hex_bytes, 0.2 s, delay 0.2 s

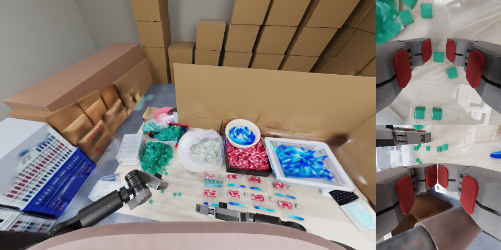R 57 811 146, -73 63 26, 66 75 4, 11. L -167 931 318, 14 95 26, 87 0 -50, 30. Base. Camera 943, 0 73 68, 100 -1 0

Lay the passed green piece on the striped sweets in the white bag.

800800800800800800E63800800800800800800D2E800800800
